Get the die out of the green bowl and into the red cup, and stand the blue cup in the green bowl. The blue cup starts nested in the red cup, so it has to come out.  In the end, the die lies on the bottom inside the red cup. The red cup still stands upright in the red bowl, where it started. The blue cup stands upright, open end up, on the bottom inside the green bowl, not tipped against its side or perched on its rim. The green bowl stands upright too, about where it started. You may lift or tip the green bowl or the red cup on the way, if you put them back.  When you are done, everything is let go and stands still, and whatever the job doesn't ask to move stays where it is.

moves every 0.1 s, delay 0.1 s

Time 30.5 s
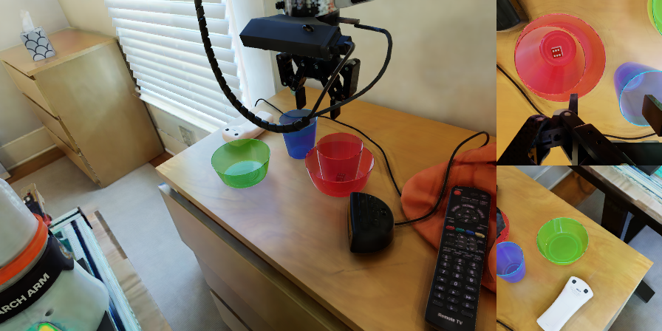C538 R516580382500600503426498567068e437444326

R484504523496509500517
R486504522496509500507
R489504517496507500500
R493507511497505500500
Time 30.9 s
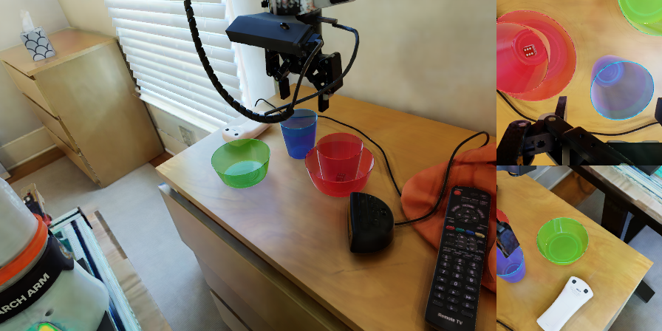C538 R511581389500600503431498572086e437445329

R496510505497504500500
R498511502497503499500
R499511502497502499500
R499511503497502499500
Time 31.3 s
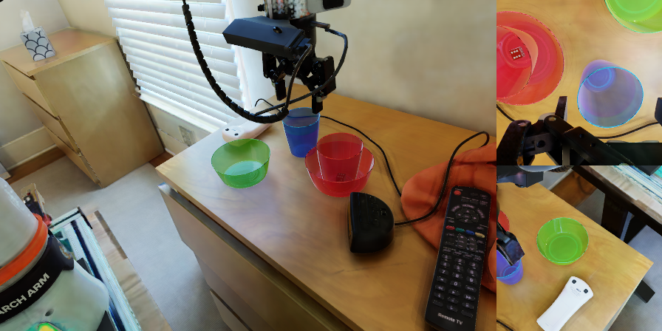C538 R509583392499600502433497574086e438445330

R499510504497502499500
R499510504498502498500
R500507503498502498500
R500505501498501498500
